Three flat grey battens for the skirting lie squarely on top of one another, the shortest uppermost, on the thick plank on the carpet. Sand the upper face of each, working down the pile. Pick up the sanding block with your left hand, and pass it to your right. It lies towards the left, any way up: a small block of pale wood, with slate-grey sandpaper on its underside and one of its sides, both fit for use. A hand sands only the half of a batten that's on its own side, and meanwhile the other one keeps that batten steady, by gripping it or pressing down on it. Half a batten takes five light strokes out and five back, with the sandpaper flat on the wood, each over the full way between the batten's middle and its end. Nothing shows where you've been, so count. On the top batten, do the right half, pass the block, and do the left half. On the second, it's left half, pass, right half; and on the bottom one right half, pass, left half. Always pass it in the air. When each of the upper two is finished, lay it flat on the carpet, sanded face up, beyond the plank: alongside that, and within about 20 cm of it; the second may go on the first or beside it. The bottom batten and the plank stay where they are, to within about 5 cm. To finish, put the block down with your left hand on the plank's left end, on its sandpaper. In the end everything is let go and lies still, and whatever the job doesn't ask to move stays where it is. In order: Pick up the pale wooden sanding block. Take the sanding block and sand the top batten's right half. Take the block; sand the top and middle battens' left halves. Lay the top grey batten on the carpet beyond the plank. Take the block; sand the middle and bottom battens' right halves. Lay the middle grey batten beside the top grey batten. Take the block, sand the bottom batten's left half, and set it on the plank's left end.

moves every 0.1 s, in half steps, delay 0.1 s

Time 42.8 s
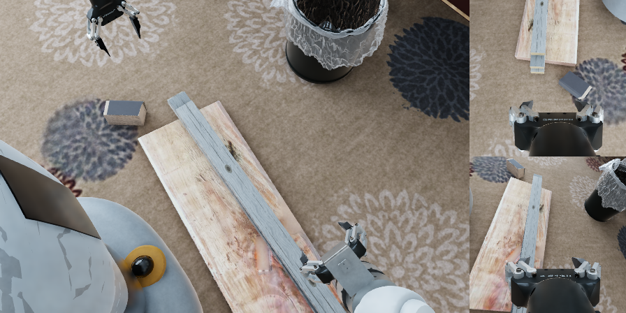C568 R543719298486582556579475556086e525646172 L437738413520594471420499440086e379602387

Re548440496
R501502496e551432499
R503502492e554426501
R504502491e549430502
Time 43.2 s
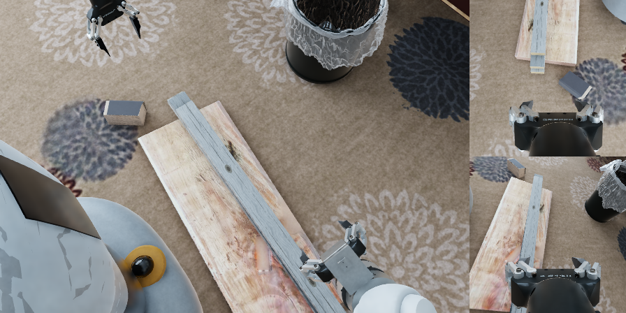C568 R542719298486582556578474557086e533637172 L437738414520594471420499440086e379602387

R506502492
R506502492
R505502494
R504502495
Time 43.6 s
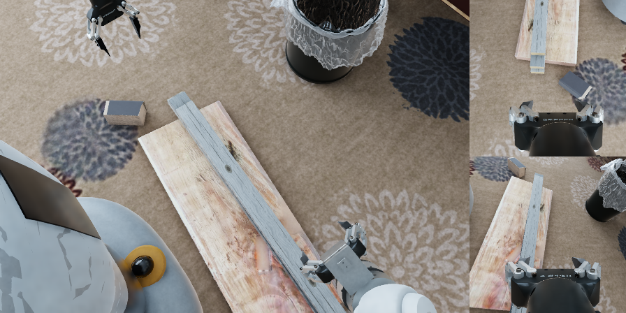C568 R543719298486582555578474557086e537632173 L437738414520594471420499440086e379602387

R501502496
hold
hold
hold
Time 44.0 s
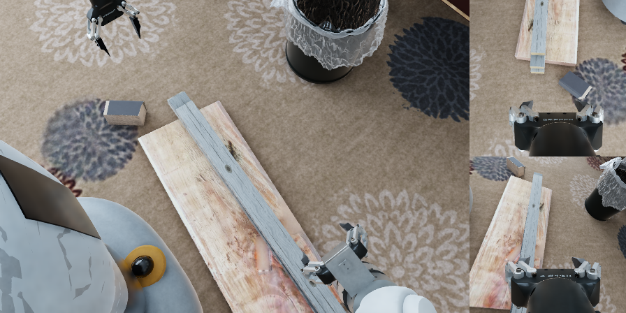C568 R543719297487582555578475557086e538629173 L437738414520594471420499440086e379602387

Re518474506
Re533450513
Re539442517
Re540438523
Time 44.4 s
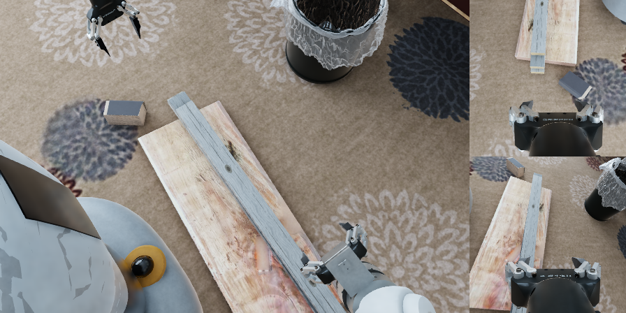C568 R543719297486582555578475557086e542624174 L437738414520594471420499440086e379602387

R508496499e533444520
R516492499
R518490503
R512494501
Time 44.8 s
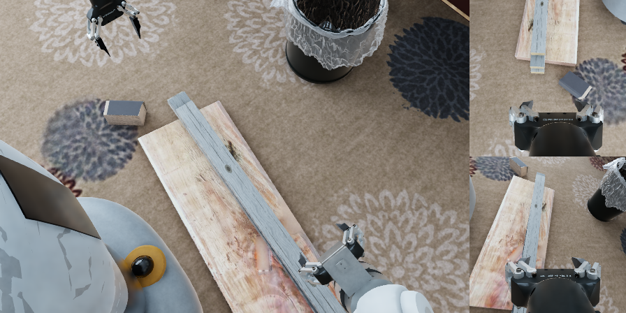C568 R542720297486583555578475558086e546618176 L437738414520594471420499440086e379602387

R507496500
R504500498
R498504496
R500502497
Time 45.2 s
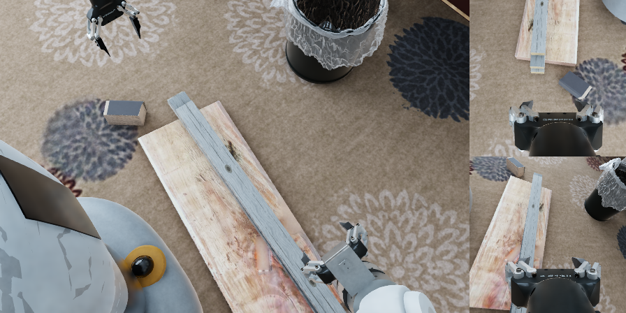C568 R543719298487582555578474557086e547616177 L437738414520594471420499440086e379602387

hold
hold
Re514476511
Re528452526
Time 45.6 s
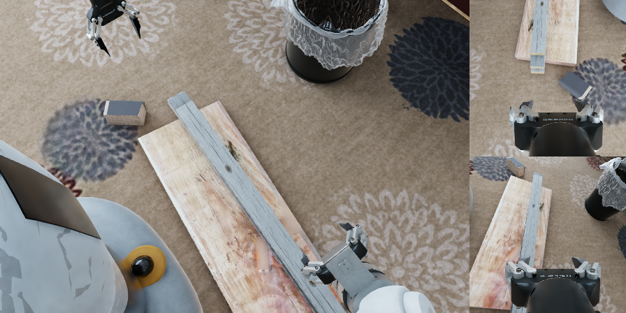C568 R543719297487582555579475556086e548615178 L437738414520594471420499440086e379602387

Re532442534
Re531442539
R506496502e523456530
R511492506
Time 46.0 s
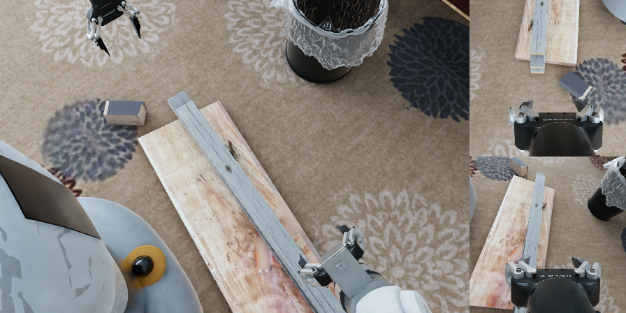C568 R542720296486583554578476558086e552607182 L437738414520594471420499440086e379602387

R514490508
R509492504
R506496502
hold
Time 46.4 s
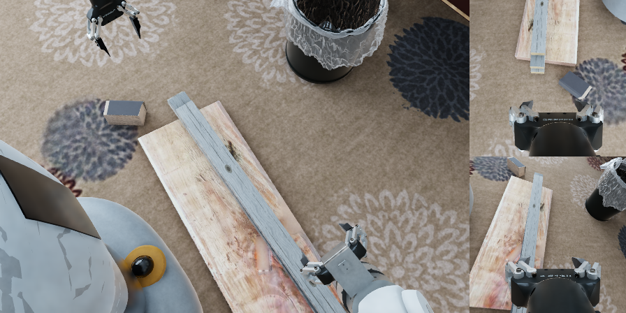C568 R543719297487582555578475557086e553605184 L437738414520594471420499440086e379602387

hold
hold
Re511476518
Re521456536
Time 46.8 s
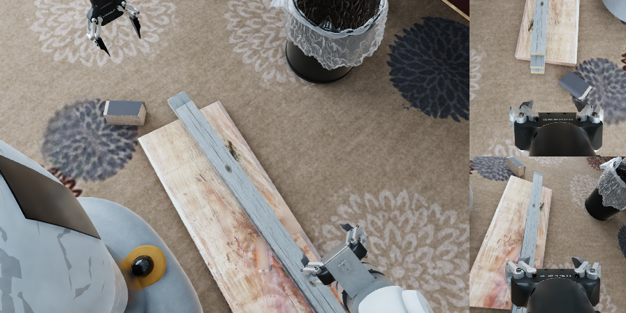C568 R543719297487582555579475556086e554603185 L437738414520594471420499440086e379602387

Re523448545
R502500497e522444550
R507496500e522440557
R512492504e520436566
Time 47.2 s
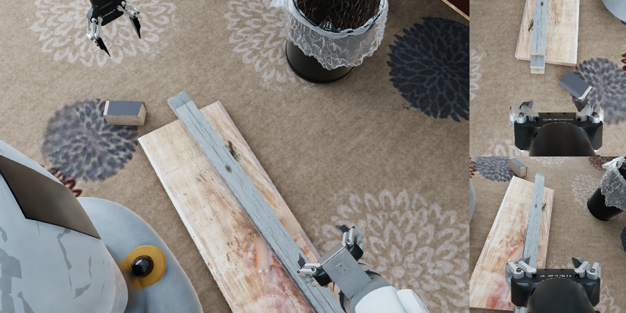C568 R542720297486582555578476557086e558596192 L437738414520594471420499440086e379602387

R514494498
R515496494
R512498497
R508498499
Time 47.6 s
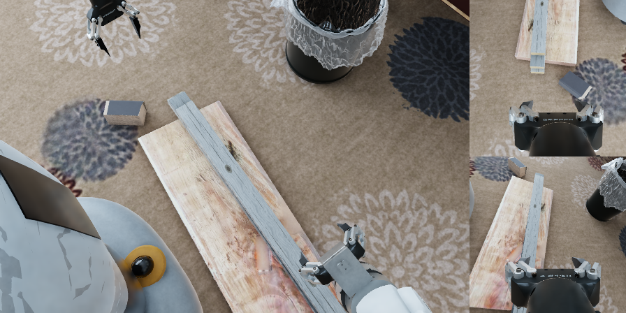C568 R542720297486582555578475557086e559591197 L437738414520594471420499440086e379602387

R507498498
R504500498
hold
hold
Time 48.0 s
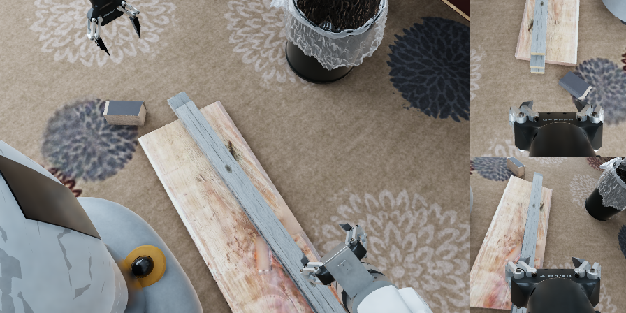C568 R543719297487582555578475557086e560589199 L437738414520594471420499440086e379602387

L492504491500490500485
L484508485500482497485
L463516462495464494489
L448526446493448490500
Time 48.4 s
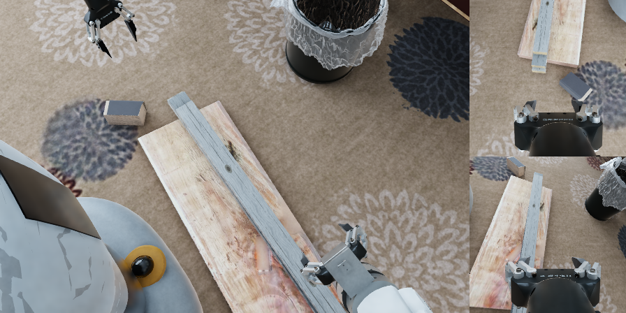C568 R543719297487582555578475557086e560589199 L435739412525593474427500431073e374602385

L431534430490438490500
L430536424490434490500
L431546422491434488500
L432556421491438488500
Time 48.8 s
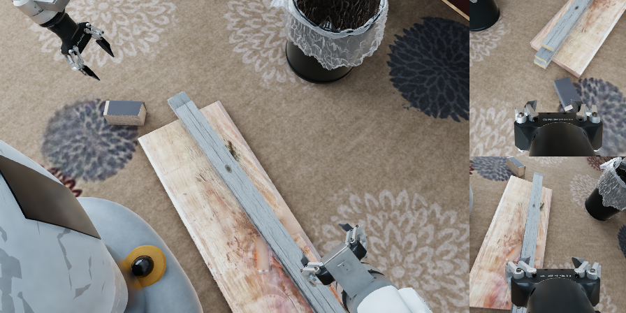C568 R543719297487582555578475557086e560588200 L424745402544589486466502406071e360601378

L444568435491460496500
L458576453494480501500
L480556480497490500500
L476540482498496503500
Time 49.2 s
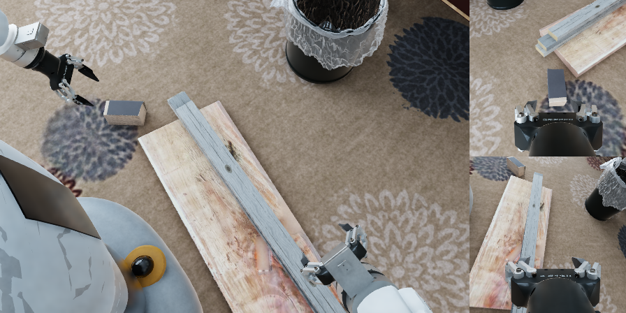C568 R543719297487582555578475557086e560588200 L416758392551586496493499400071e364604380

L486518495
L494506495
hold
hold
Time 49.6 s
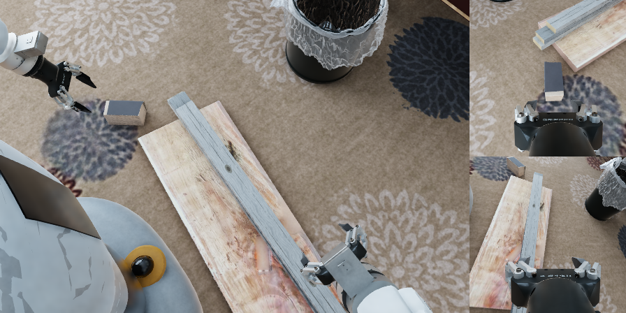C568 R543719297487582555578475557086e560588200 L414761391550587496494499400071e368607382

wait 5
L507508498
L515516497
L531532496500498500500
L539544495
L539546495
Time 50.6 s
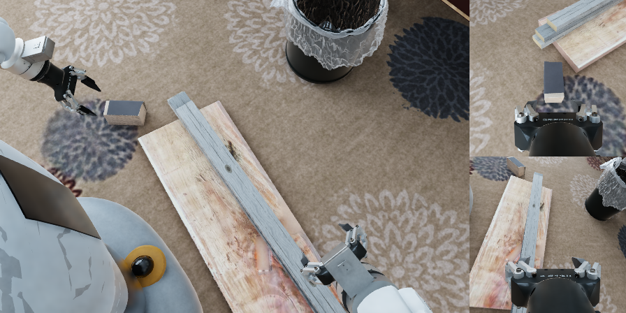C568 R543719297487582555578475557086e560588200 L418766390550587497496499400071e373610384

L531544499
L523538503
L520530500
L513520502
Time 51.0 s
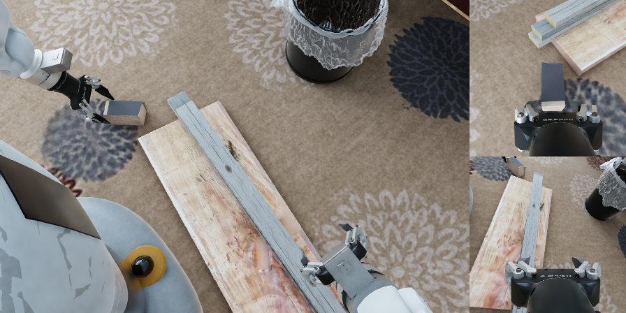C568 R543719297487582555578475557086e560588200 L423774389550587496495498400071e381618386

L509512502e498514496
L506506502501498498460e491508496
L504500501501498498460
L503498502500500500460
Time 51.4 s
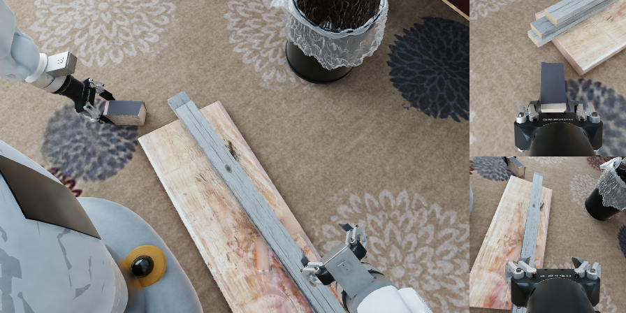C568 R543719297487582555578475557086e560588200 L425777389550587497496499400053e382621385

L504498501500500500460
L504498501500500500460
L504500501498500499460
L504500501
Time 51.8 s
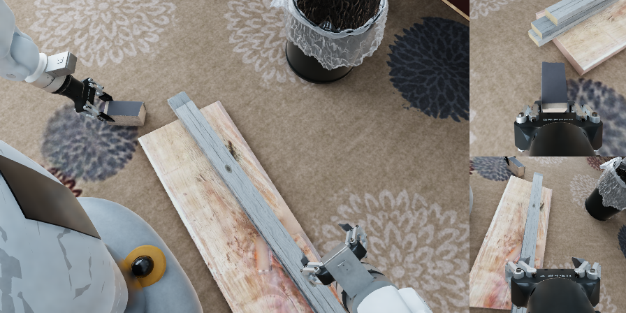C568 R543719297487582555578475557086e560588200 L425777389550587497496499400045e382621385

hold
hold
hold
L500484500
L500468500
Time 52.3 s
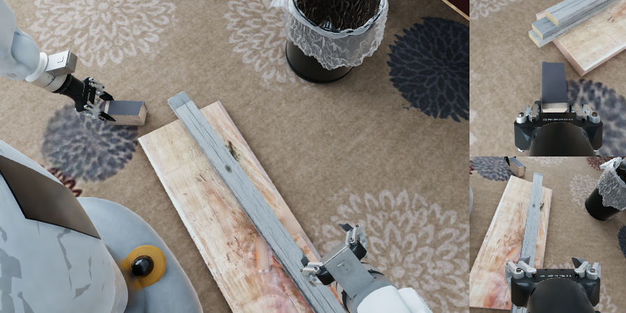C568 R543719297487582555578475557086e560588200 L425776390550586497496498400045e381620385

L500430500
L500402497
L515382494500502497490
L531374486500504497490
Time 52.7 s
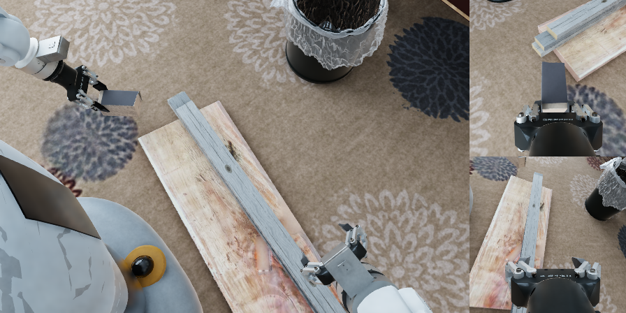C568 R543719297487582555578475557086e560588200 L424761390549587496495499400045e370608383

L579402469497512498490
L618434457495522496490
L636452447494528498490
L627464449494528501490
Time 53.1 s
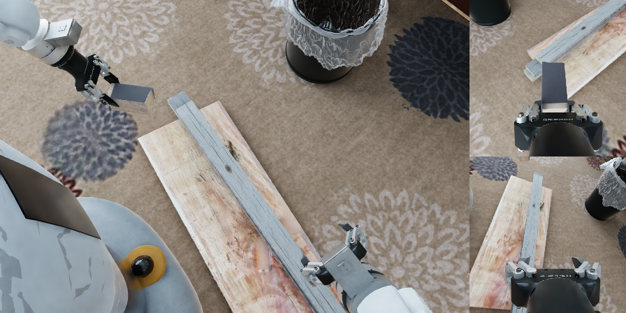C568 R543719297487582555578475557086e560588200 L439745383547588489484496401045e359600377

L627466446493530500490
L626466447494530501490
L622468449494530501490
L623466448494530501490
